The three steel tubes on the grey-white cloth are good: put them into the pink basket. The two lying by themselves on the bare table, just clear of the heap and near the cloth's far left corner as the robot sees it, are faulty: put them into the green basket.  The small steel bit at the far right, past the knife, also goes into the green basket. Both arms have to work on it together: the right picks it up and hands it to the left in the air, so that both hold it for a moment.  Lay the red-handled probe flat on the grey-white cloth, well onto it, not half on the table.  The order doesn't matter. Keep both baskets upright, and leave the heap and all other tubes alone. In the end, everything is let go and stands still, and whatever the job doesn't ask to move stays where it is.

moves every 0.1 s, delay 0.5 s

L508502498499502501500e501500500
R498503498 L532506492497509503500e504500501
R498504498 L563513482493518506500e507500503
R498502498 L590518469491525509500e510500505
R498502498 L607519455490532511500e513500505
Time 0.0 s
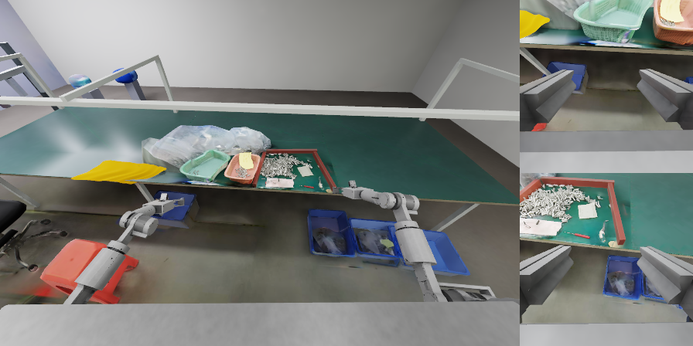C544 R611686412500567574600498502076e617639272 L382695402501566575600500499074e377641260 E500545

R499503499 L613519439489538512500e516500506
R499501499 L613517425490541513500e517499506
L603514414492543514500e518499505
L587510411493543513500e518499504
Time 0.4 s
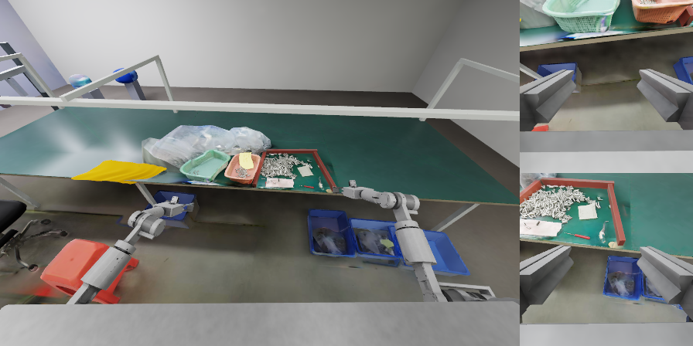C544 R612685412500567574600498502076e617639272 L401700396510572569597507478074e379641261 E500545

L570507413494539511500e517499504
L550504426496533509500e513499502
L534502441497525507500e511499501
L519499466499514503500e506499500
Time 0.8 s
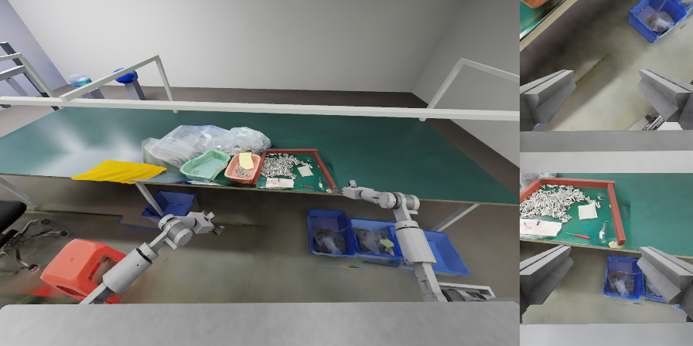C544 R611685412500567574600498502076e617639272 L448709368528585545565518426074e386640264 E500545

L507498487500505501500e502500500
L501499498
hold
L500498501
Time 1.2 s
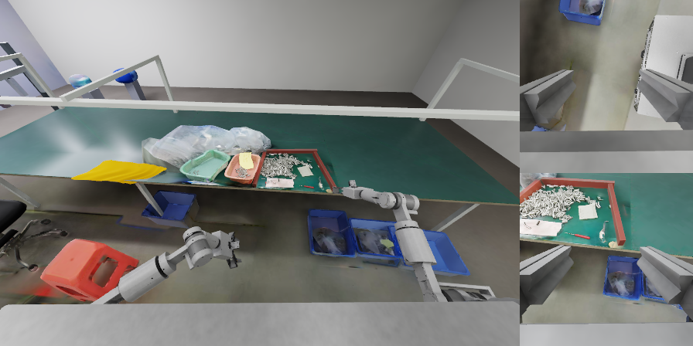C544 R611685412500567574600498502076e617639272 L475713334531593520512517402074e392640265 E500545

L501498501
hold
hold
R486513487496499501500e495501496
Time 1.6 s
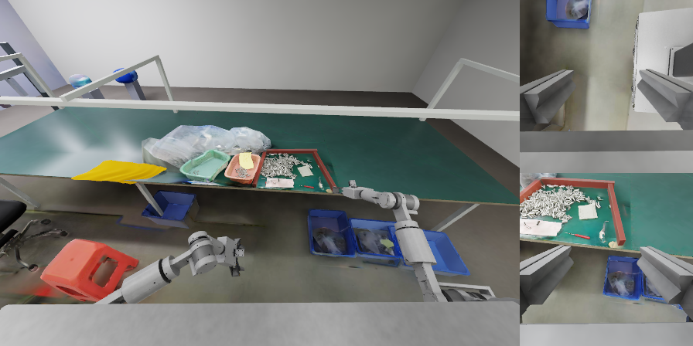C544 R611685412500567574600498502076e617639272 L479712328531593517502517401074e394640266 E500545

R451542452486498502500e480504484
R416566409476498502500e462506471
R402565381471499501500e453504463
R409549372472500499500e451500460
R430526392478501498500e457496465
R458510430486502498500e473496478
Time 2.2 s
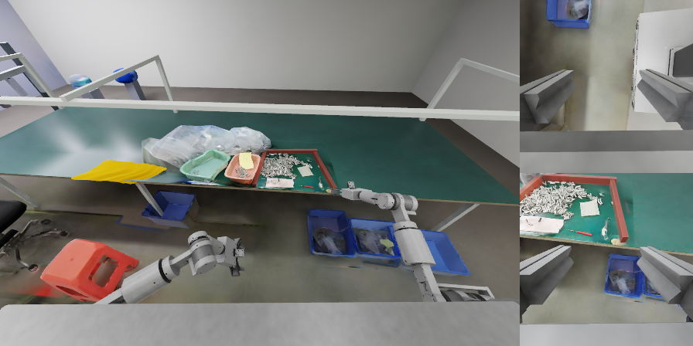C544 R606690407499571570600499503076e614639270 L479712328531593517503517401074e394640266 E500545

R483502472495501499500e490498491
R498500495
hold
hold
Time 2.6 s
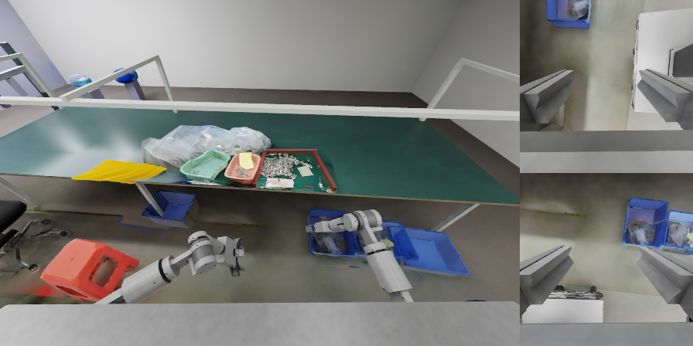C544 R569715359498593537600501502076e597640257 L479712328531593517503517401074e393640266 E500545

hold
hold
B505498500
B510497500
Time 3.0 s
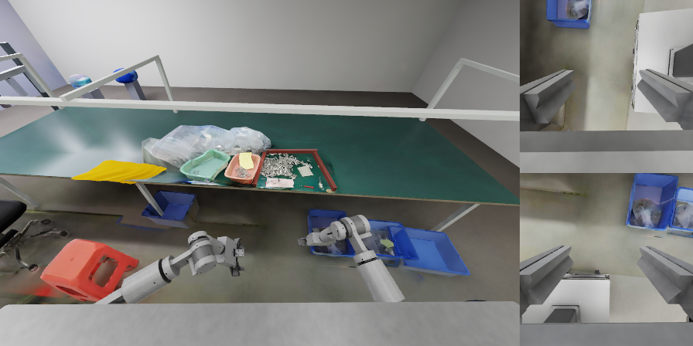C544 R561716346500596530600500501076e591640252 L479712328531593517503517401074e394640266 E500545

B515496499
B518495499
B519494499
B519494499
B519494499
B519494499
B520494499
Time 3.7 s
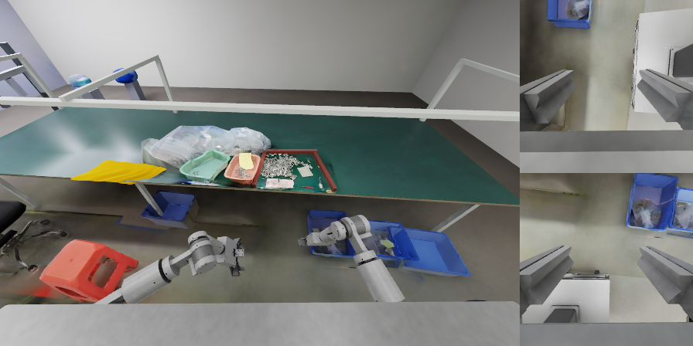C544 R561716347500596530600500501076e591640252 L479712328531593517503517401074e394640266 E500545

B520494499
B520494498
B520495498
B519495498
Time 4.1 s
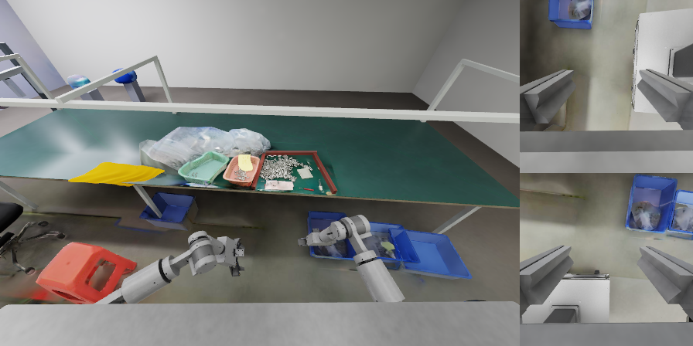C544 R559719347500596530600500501076e590643252 L477715327531593517503517401074e392643265 E500545

B519495499
B519494499
B519494499
B519494498
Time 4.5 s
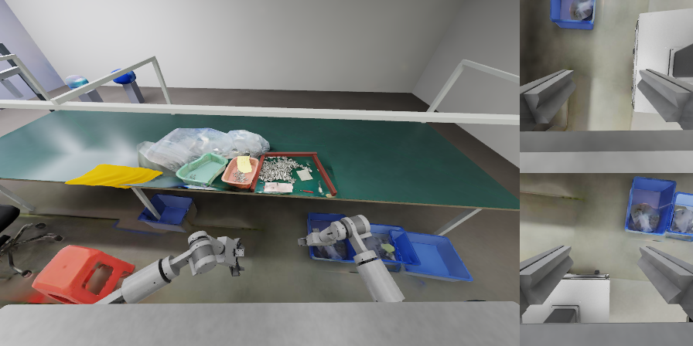C544 R559719347500596530600500500076e589642252 L477715329531593517502517401074e391643267 E500545

B519494498
B519494498
B519494498
B520494499
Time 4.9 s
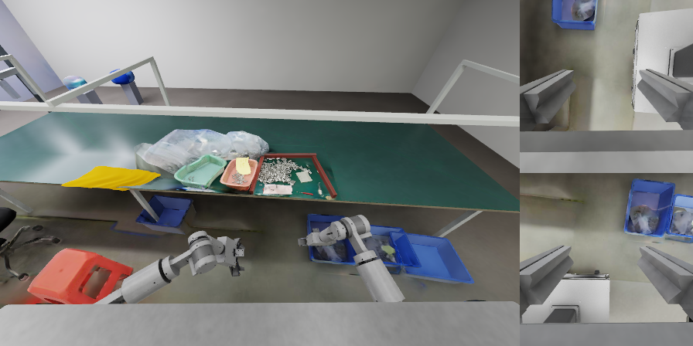C544 R560720347500596530600500499076e588644252 L477716330532593516501517401074e390644269 E500545

B520494499
B520494498
B520494498
B519494499
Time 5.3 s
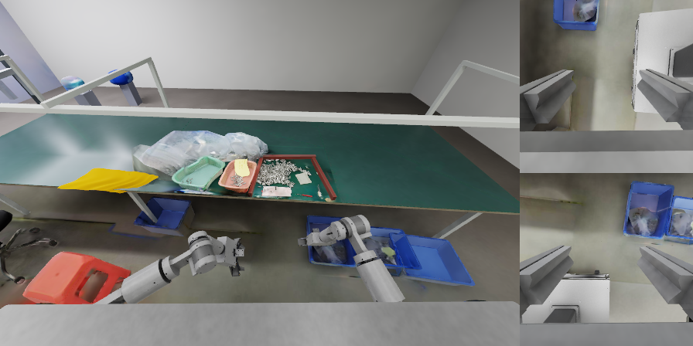C545 R563721347500596530600500502076e593644252 L481717327531593517504517401074e396645264 E500545

B519494499
B519494499
B519494498
B519495498
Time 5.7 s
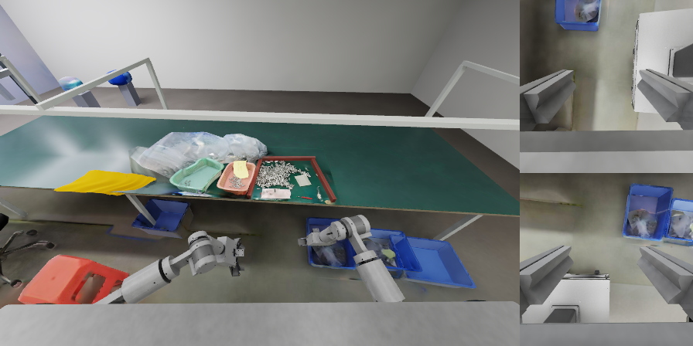C545 R563719347500596530600500501076e593642253 L480715328531593517503517401074e395642265 E500545

B519495498
B519495498
B519494498
B520494499
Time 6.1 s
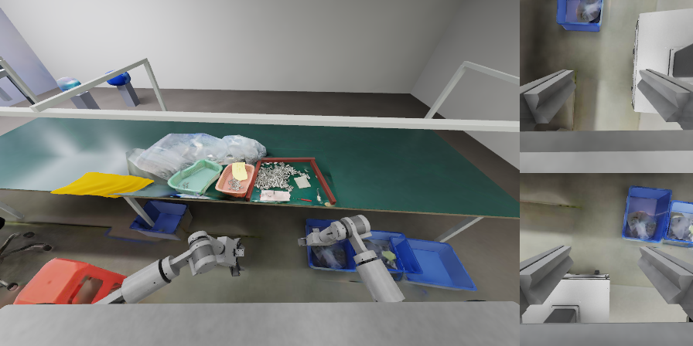C544 R562717348500596530600500500076e592641254 L480713330531593517502517401074e394641269 E500545

B520494499
B520494499
B520494498
B519494498
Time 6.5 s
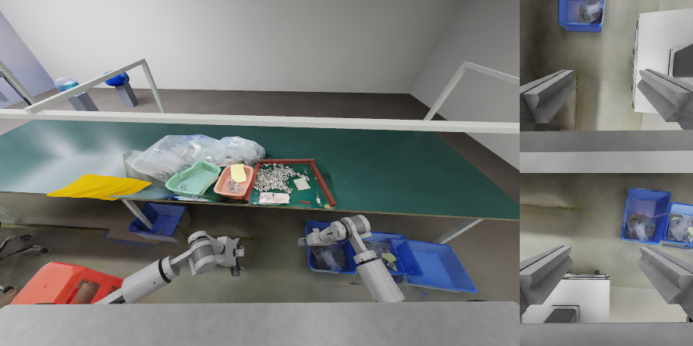C544 R562718349499596530600500502076e594642255 L480714329531593517505517402074e396642265 E500545

B519494498
B519494499
B519494499
B519494498
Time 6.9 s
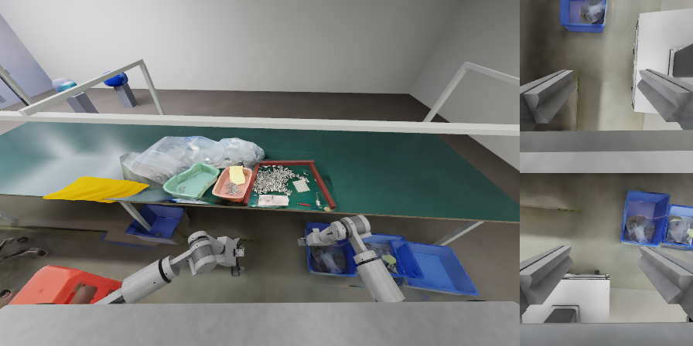C544 R564718351500596530600500501076e594641257 L482714332531593517503517401074e396641269 E500545

B519494498
B519494498
B520494499
B520495499
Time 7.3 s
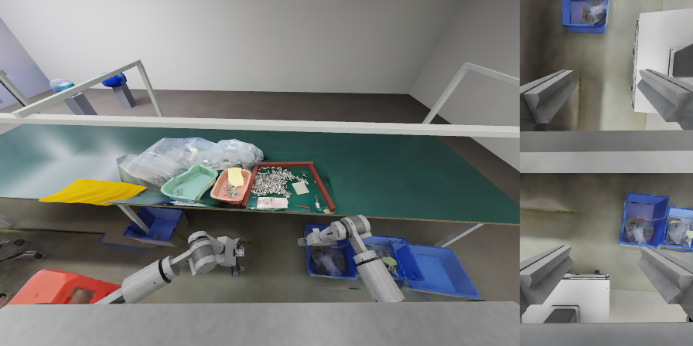C544 R563720345500596530600500501076e594644251 L481716326531593517503517401074e396644264 E500545

B520495498
B520495498
B519494499
B519494499
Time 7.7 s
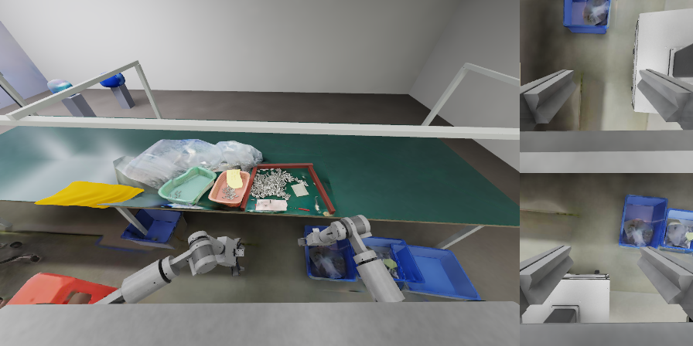C544 R563717348500596530600500500076e593641253 L481713329531593517502517401074e395641268 E500545

B519494499
B519494498
B519494498
B519494498
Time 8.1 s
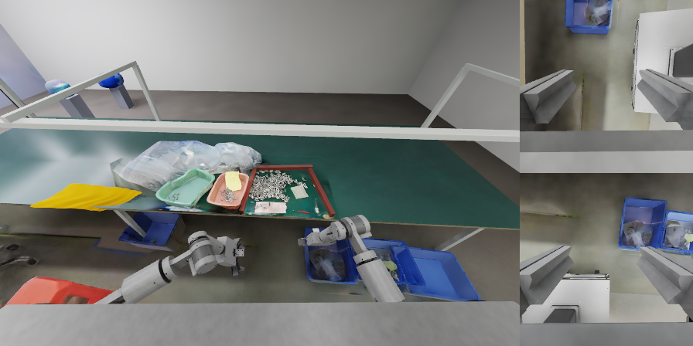C544 R562718347500596530600500500076e592641252 L480714328531593517503517401074e394641266 E500545

B519494498
B519494499
B520494499
B520494499
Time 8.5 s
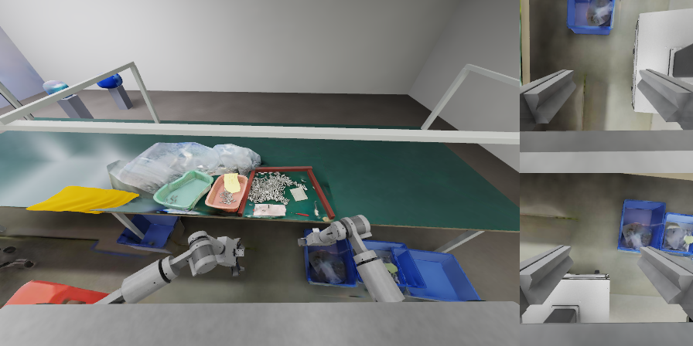C544 R561718346500596530600500500076e590641251 L478713328532593517502517401074e392641267 E500545

B520494498
B520494498
B519495498
B519495498
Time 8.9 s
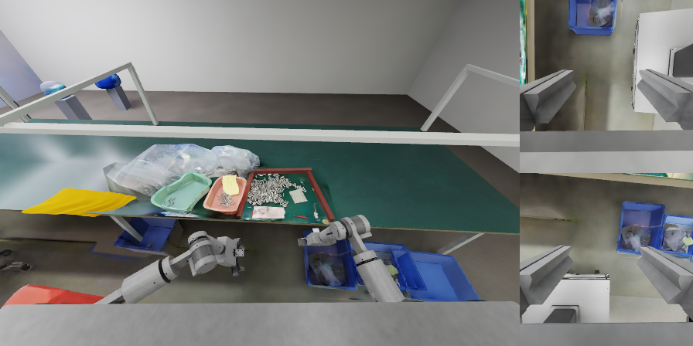C544 R563717347499596530600500502076e594641252 L481713327531593517504517401074e396641265 E500545

B519495499
B519494499
B519494499
B519494498
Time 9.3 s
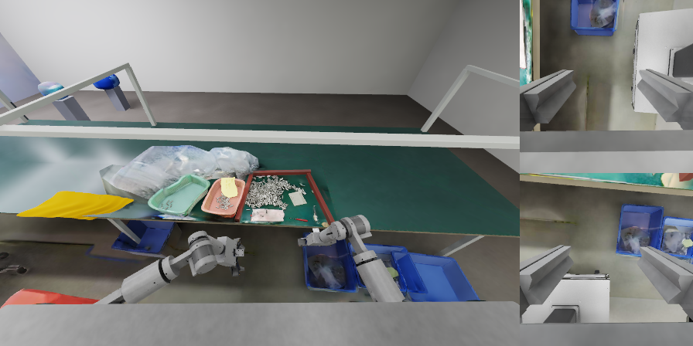C544 R561718345500596530600500501076e592642251 L479714326531593517503517401074e394642264 E500545

B520494498
B520494498
B520494498
B519494499
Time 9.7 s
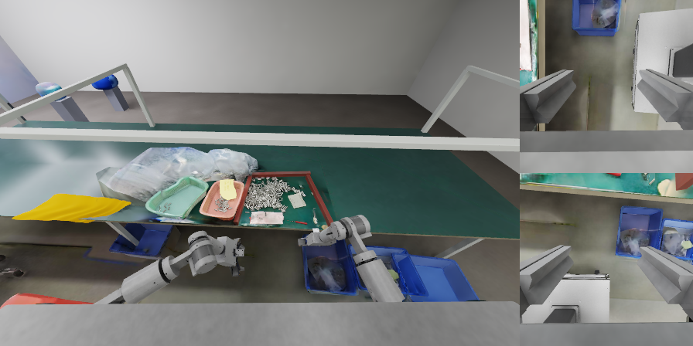C544 R566718345500596530600500501076e596642250 L484714326531593517503517401074e399642264 E500545

B519494499
B519494499
B519494499
B519494498
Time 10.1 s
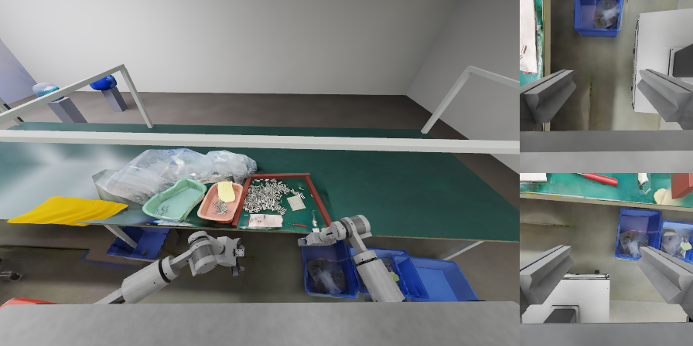C544 R563718349500596530600500501076e593641254 L481714329531593517503517401074e396641267 E500545

B520494498
B520495498
B520495498
B520495499
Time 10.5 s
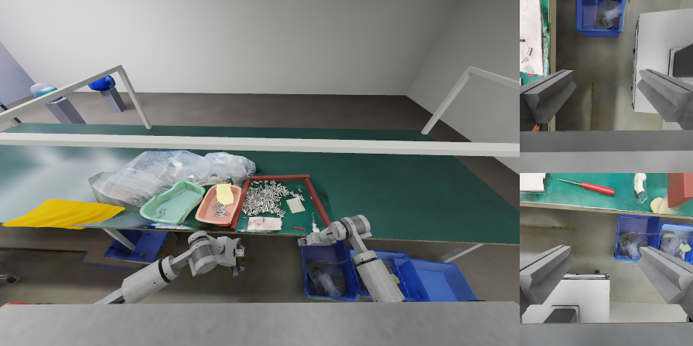C545 R557718344500596530600500501076e587641249 L475714325531593517503517401074e390641262 E500545

B519494499
B519494499
B519494498
B519494498
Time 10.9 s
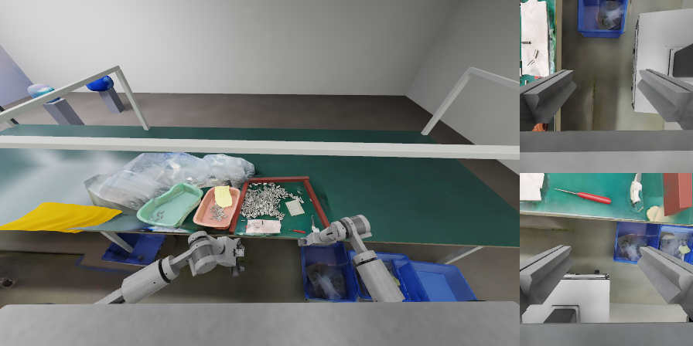C545 R560723345500596530600500500076e589646250 L478719326531593517502517401074e392646265 E500545

B519494498
B519494499
B519494499
B519494499
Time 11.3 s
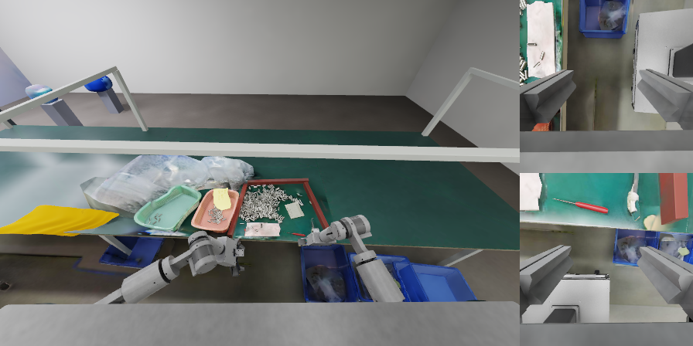C544 R561716346500596530600500500076e590640251 L478712327531593517503517401074e392640266 E500545

B520494498
B520494498
B520494498
B520495498
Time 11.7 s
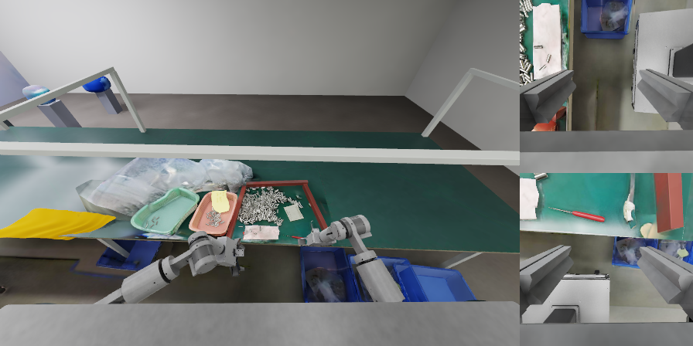C544 R562718349499596530600500502076e593641255 L480714329531593517504517402074e395642266 E500545

B519495499
B519495499
B519494499
B519494499
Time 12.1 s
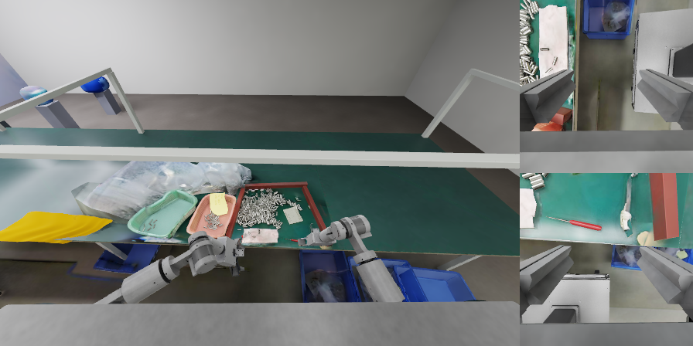C544 R562715346500596530600500501076e592639251 L480711327531593517503517401074e394639265 E500545

B519494498
B519494498
B520494498
B520494498
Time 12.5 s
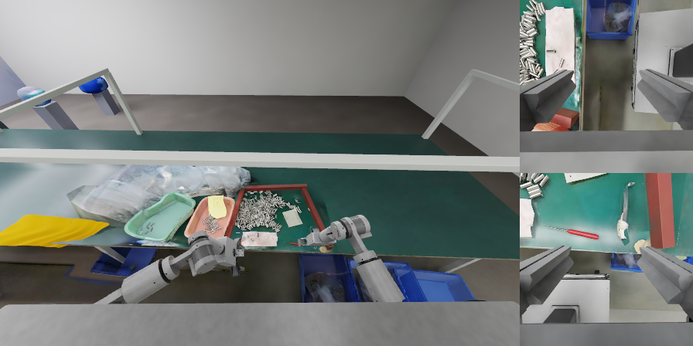C544 R562719347499596530600500502076e593642253 L480715328531593517504517402074e395642265 E500545

B520494499
B520494499
B519494499
B519494498
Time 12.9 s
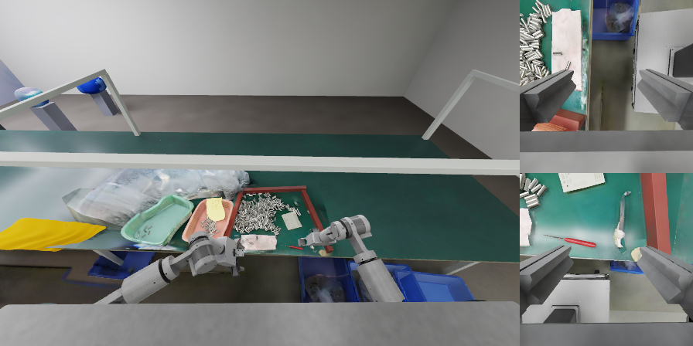C544 R561718349499596530600500502076e592642255 L479714330531593517504517401074e394642267 E500545

B519494498
B519495498
B519495499
B520495499
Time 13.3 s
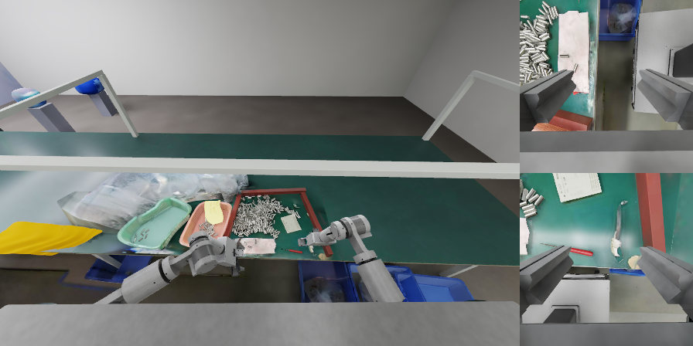C544 R563720346500596530600500501076e594643251 L481715326531593517504517401074e396643264 E500545

B520494499
B520494498
B520494498
B519494498
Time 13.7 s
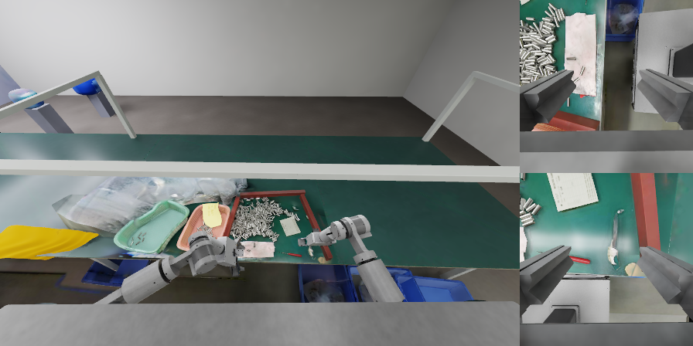C544 R565719350500596530600500501076e596642255 L483715330531593517504517401074e398642268 E500545

B519494498
B519494499
B519494499
B519494499
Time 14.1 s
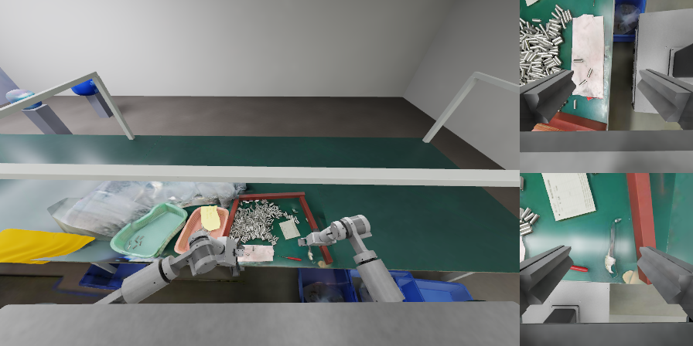C544 R561719351500596530600500501076e591643256 L478715332531593517503517401074e393643269 E500545

B520494498
B520494498
B520495498
B519495499
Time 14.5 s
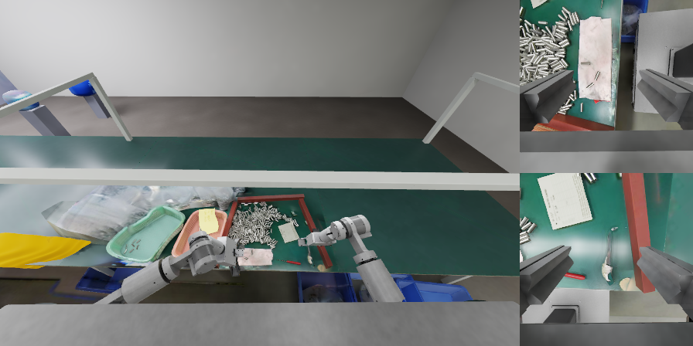C544 R563718347499596530600500502076e595642253 L481714327531593517504517402074e397642264 E500545

B519495499
B519494499
B519494498
B515495499
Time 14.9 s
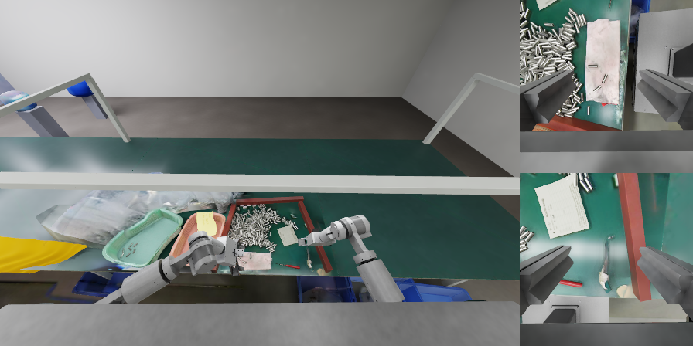C545 R564720346500596530600500501076e594644252 L482716327531593517503517401074e396644265 E500545

B510497499
B505498499
hold
hold
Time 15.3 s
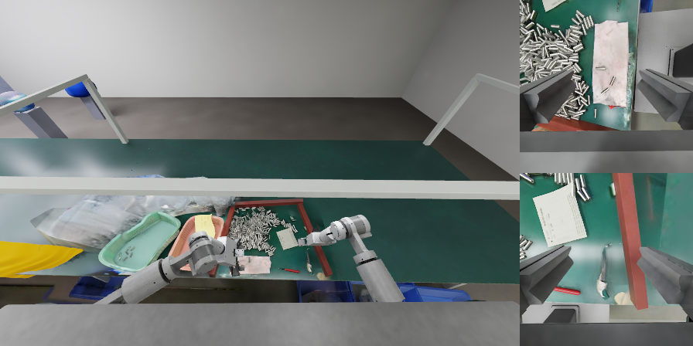C545 R564719348499596530600500502076e594643253 L482715328531593517504517401074e397643265 E500545

hold
L503505497499503502500e503499507
L510519488497511507500e512496522
L511532483495519512500e522491537
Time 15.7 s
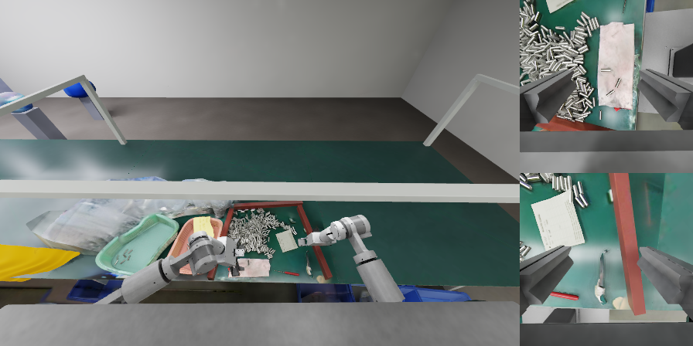C545 R563715343500596530600500501076e593638248 L481711324531593517503517401074e396638262 E500545

L502537487494523517500e529486547
L489532499495521520500e531482549
L481521509497516517500e526482540
L485511511499509511500e516487525
L494503506500503505500e507494510
L499499502
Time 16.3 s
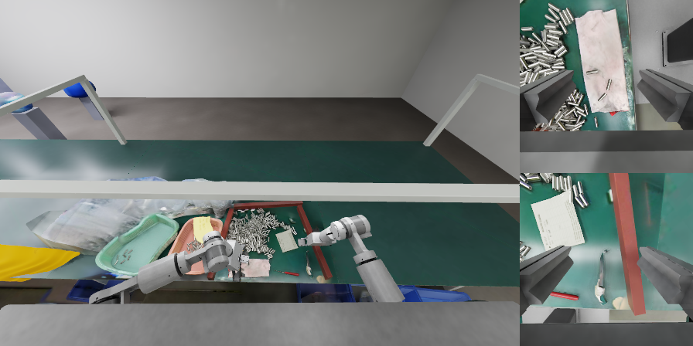C545 R563715343500596530600500501076e593638248 L483721318520598506482510402074e401636272 E500545

hold
hold
hold
L500502499500500500495
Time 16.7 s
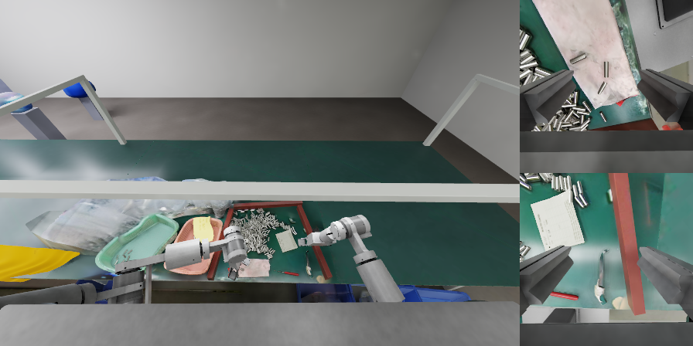C545 R563715343500596530600500501076e593638248 L477730321500600500462500408074e411630286 E500545

L501504499500500500495
L501504499500500500495
L501503499500500499491e496496509
L501503499500500500491e495495512
L500504501500500500491
L501505501500500500491
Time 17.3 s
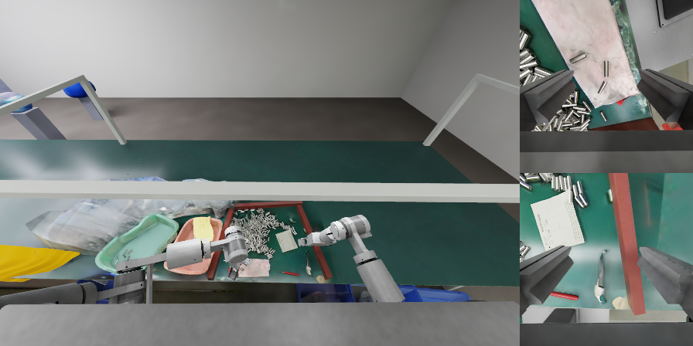C545 R563715343500596530600500501076e593638248 L476730321499600500461500408072e411630287 E500545

L500507500500500500491
L501505500500500500491
L500504500500500500491e498496509
L500503500500500500491e496495511
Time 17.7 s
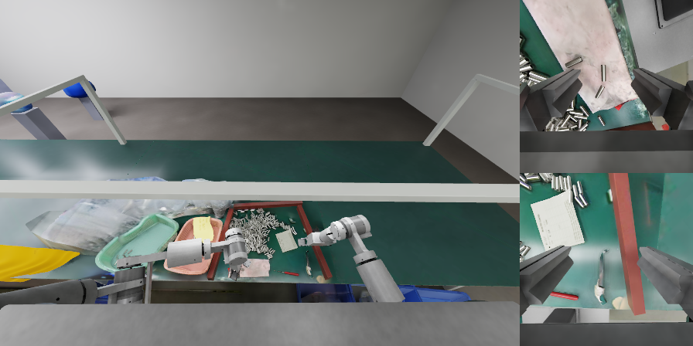C545 R563715343500596530600500501076e593638248 L477732320499600500461500408061e411629289 E500545

L500502500500500500491
L500501500500500500491
L500500500500500500491
L500500500500500500491
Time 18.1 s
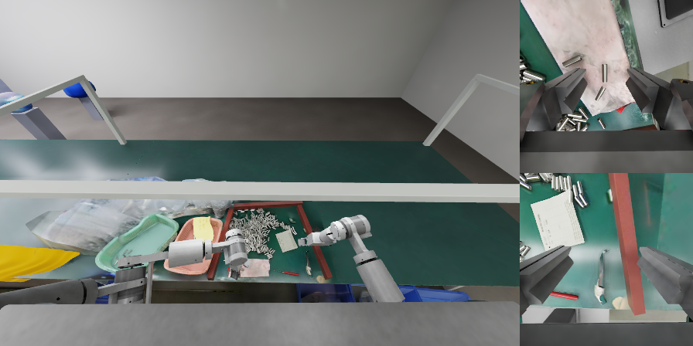C545 R563715343500596530600500501076e593638248 L477734320499600500462499408049e411629289 E500545

L500500500500500500491
L501500500500500500491
L500500500500500500491
L500500500500500500491
